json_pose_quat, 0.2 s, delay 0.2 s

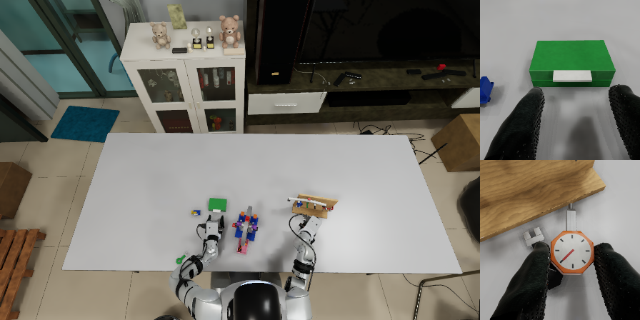R 312 -292 44, 58 -48 -66, -63 -78 2, 31. L 361 148 35, 96 -7 -26, -7 -100 0, 47. Camera 28 42 1169, 49 -1 -87, -1 -100 0
{"right": {"position": [0.312, -0.292, 0.044], "rotation": [0.147, 0.860, -0.298, 0.387], "gripper": 0.031}, "left": {"position": [0.361, 0.148, 0.035], "rotation": [0.022, 0.794, -0.028, 0.607], "gripper": 0.047}}

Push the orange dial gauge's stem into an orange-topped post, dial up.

{"right": {"position": [0.320, -0.257, 0.053], "rotation": [0.070, 0.894, -0.149, 0.416], "gripper": 0.000}, "left": {"gripper": 0.048}}
